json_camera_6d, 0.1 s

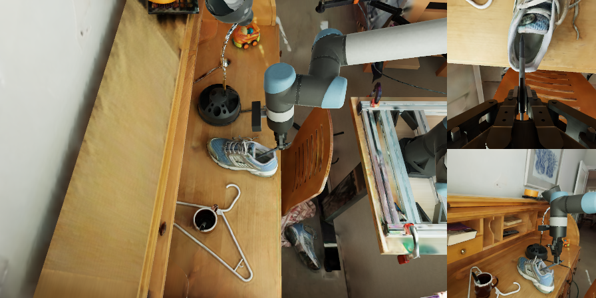R 181 -17 990, 16 55 82, 5 -83 55, 8. Camera 1049, 1 -44 -90
{"arm": {"position": [0.181, -0.017, 0.990], "rotation": [-0.985, 0.048, 0.165, 0.052, -0.833, 0.550], "gripper": 0.008}}

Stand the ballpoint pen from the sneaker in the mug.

{"arm": {"position": [0.184, -0.031, 0.965], "rotation": [-0.986, 0.048, 0.160, 0.048, -0.838, 0.544], "gripper": 0.000}}
